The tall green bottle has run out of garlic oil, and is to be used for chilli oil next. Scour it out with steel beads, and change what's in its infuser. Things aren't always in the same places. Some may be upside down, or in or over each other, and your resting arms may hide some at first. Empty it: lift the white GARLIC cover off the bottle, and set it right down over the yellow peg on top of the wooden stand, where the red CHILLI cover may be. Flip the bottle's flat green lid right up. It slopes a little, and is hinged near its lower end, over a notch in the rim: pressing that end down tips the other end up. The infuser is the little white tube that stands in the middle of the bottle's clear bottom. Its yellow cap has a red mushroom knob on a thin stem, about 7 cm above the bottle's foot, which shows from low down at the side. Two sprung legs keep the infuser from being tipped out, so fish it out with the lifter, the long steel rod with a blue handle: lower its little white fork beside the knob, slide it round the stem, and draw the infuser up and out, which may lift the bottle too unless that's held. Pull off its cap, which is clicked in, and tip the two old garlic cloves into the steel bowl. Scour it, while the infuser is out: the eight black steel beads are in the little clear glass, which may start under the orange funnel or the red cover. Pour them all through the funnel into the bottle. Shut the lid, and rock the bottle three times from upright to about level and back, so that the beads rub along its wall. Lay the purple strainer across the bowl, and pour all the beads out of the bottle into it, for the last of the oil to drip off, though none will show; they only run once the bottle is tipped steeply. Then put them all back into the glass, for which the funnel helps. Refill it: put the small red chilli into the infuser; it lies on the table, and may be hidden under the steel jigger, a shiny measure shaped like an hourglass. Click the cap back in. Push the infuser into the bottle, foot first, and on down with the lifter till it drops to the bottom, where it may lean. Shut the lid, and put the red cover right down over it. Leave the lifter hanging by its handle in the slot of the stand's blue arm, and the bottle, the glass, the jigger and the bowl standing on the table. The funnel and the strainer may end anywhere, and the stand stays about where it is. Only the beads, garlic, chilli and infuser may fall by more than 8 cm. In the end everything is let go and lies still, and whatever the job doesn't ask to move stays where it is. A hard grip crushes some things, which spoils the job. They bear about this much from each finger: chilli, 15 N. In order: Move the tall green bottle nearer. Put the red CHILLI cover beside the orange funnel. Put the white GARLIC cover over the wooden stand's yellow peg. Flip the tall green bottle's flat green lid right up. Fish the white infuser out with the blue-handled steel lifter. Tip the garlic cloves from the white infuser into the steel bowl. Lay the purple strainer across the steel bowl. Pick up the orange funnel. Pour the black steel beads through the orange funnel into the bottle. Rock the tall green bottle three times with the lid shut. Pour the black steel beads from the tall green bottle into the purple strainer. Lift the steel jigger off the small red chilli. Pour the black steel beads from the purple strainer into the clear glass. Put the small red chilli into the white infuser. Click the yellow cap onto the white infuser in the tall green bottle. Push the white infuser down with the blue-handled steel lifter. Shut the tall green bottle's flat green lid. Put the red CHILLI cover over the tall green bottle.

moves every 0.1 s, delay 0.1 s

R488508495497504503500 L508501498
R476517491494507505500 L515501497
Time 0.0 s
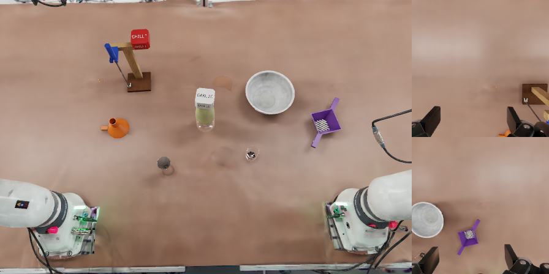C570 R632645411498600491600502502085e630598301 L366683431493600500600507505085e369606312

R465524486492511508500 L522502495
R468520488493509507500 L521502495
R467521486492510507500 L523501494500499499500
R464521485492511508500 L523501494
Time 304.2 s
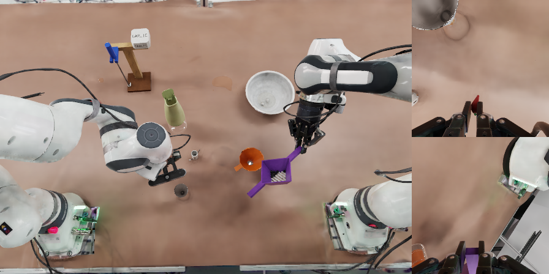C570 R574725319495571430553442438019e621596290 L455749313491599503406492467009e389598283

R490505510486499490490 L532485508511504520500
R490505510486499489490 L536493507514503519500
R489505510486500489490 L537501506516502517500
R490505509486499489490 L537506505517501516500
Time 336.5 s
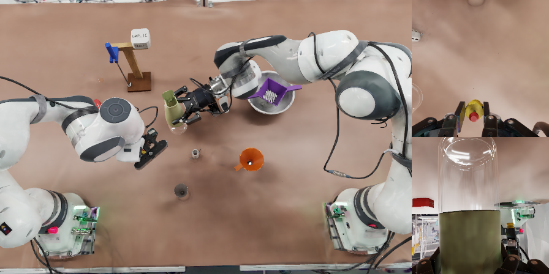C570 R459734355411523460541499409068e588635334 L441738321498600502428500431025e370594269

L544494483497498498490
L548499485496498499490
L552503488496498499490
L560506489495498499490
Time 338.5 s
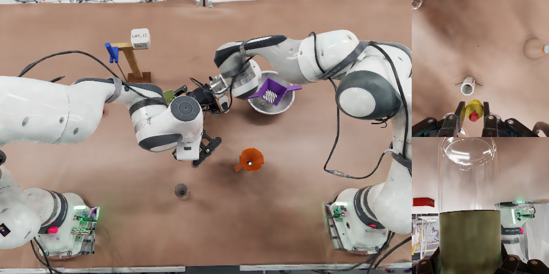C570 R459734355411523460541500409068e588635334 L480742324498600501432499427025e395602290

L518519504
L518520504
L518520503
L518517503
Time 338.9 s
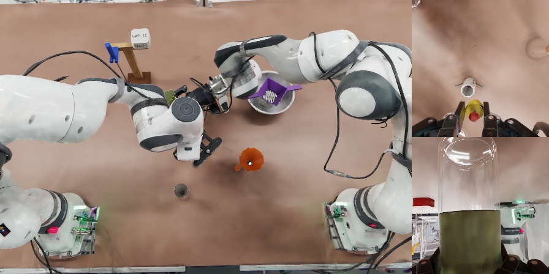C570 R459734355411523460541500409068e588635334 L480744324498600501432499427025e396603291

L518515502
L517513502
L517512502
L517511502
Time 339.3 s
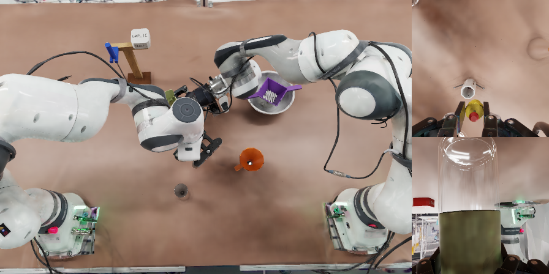C570 R459734355411523460541500409068e588635334 L480745324498600501432499427025e398603292

L517511502
L514511502
L509510501
L505508500
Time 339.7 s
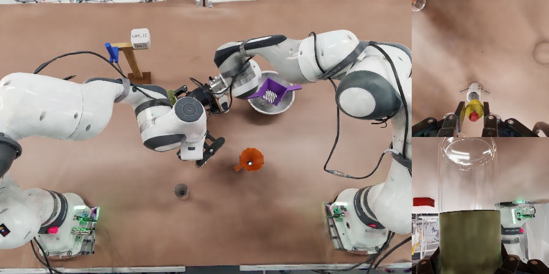C570 R459734355411523460541500409068e588635334 L484747325500600500432500427025e399605294

L501503500
hold
L498496500
L498496500
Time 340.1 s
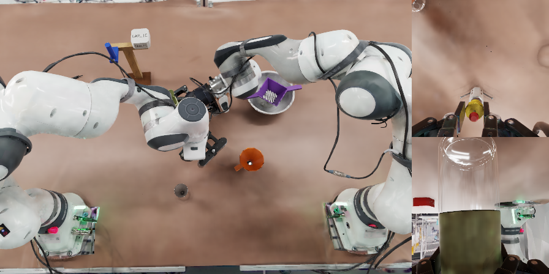C570 R459734355411523460541500409068e588635334 L485748325500600499432499427025e401606295

L497496500
L497496499
L497496499
L497496499
L497497499
L496498499
L495499499
L495500498
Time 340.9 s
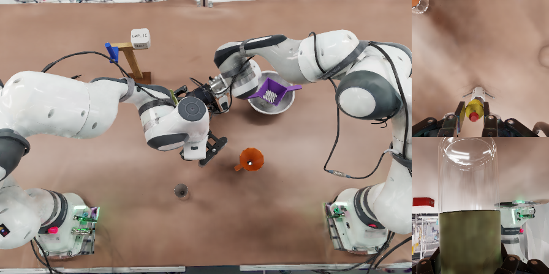C570 R459734355411523460541500409068e588635334 L485747325500600500432500427025e401606295

L496501498
L497500499
hold
hold
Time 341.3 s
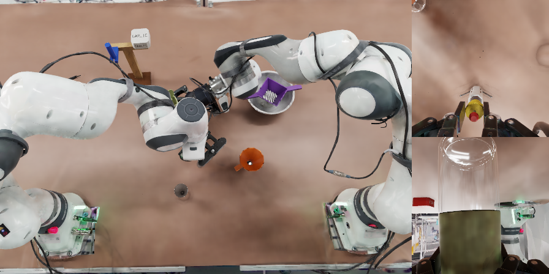C570 R459734355411523460541500409069e588635334 L484748325500600500432499427025e400605295

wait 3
L500503501500501500490
L500506501
L500508501500502500490
L500510502500503500490
L501513503500503499490
L502513503500503499490
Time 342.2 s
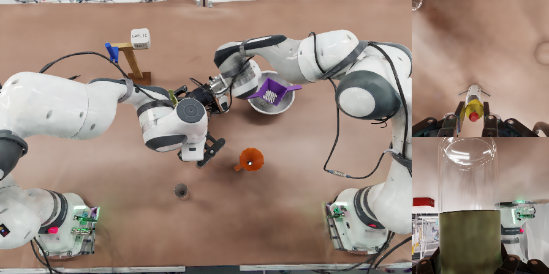C570 R459734355411523460541500409069e588635334 L483748325499600500431499428025e400605295

L504512503499503499490
L506511503499503498490
L507511503499503498490
L507510503499503498490
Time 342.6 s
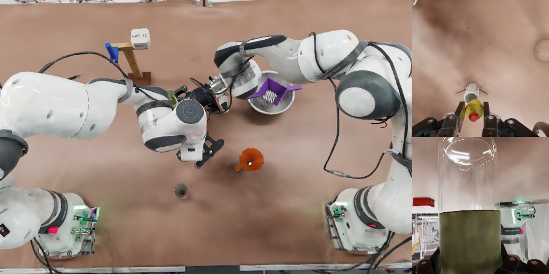C570 R459734355411523460541500409069e588635334 L482749325498600500431499428025e400606295

L507510503499503498490
L506509503
L505507503
L504503502
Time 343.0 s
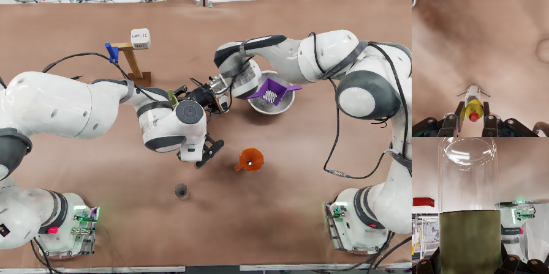C570 R459734355411523460541500409069e588635334 L483751325499600499429499429025e401606296

L504500502
L504499501
L503499500
hold
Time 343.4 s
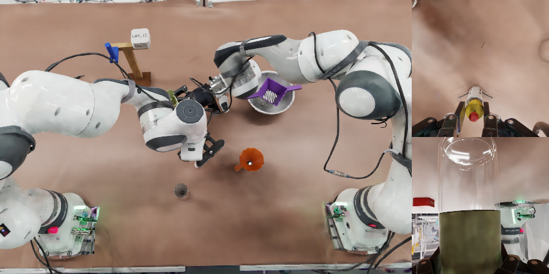C570 R459734355411523460541500409069e588635334 L484752326500600499429500430025e402607297

hold
hold
hold
hold
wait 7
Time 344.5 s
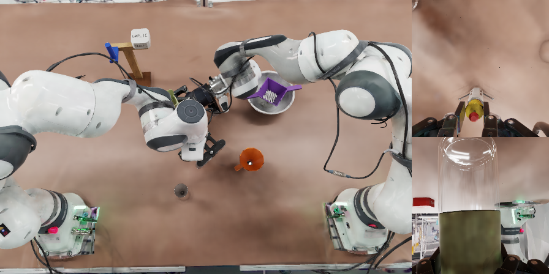C570 R459734355411523460541500409068e588635334 L484752325500600499429499430025e402607297

hold
L499500501
L499502501
L499503501
L499505501
L499506501
L499508501
L500507501
L500506501
L501505502
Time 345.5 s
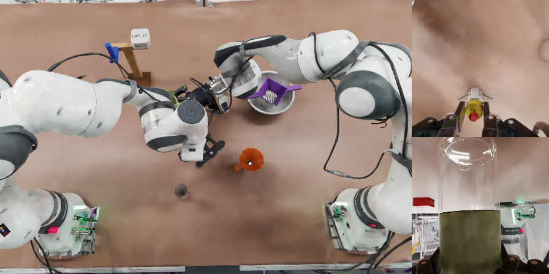C570 R459734355411523460541500409068e588635334 L484752325499600499428499430025e403607297

L501504502
L501504502
L501504502
L501504502
L502503503
L502502502
L502501501
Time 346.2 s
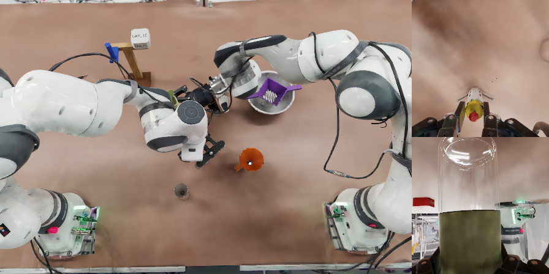C570 R459734355411523460541500409068e588635334 L484753326499600499429499430025e403608298

hold
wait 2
L500503500
L500506500
L500508500
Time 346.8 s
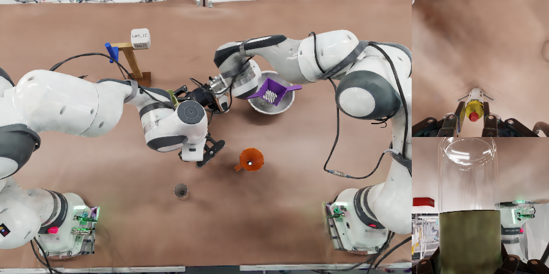C570 R459734355411523460541500409068e588635334 L484754326500600499429500430025e403608298

L499511499
L499514499
L498515499
L498515498
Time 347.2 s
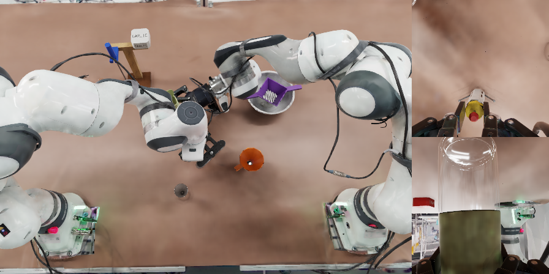C570 R459734355411523460541500409068e588635334 L484755326500600500429500430025e404608298

L499511498
L500500500
hold
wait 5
L498476499
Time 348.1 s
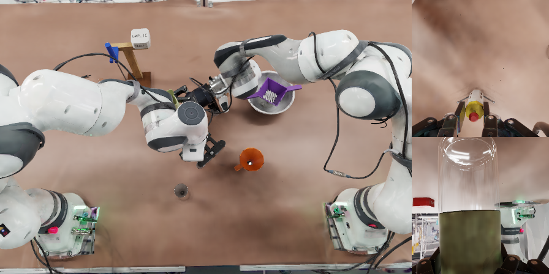C570 R459734355411523460541500409068e588635334 L485755326500600500429500430025e404609298

L498451499
L498427500500501500490
L496410499
L493427498
